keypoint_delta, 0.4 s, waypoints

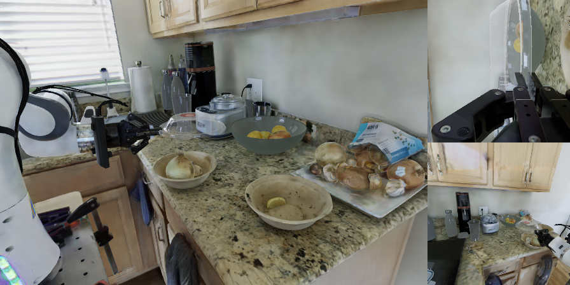R -186 241 724, 93 7 37, -5 100 -6, 9. Camera 412, -2 37 93, 100 5 0

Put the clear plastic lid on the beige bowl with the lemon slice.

R626499404511518462510500464
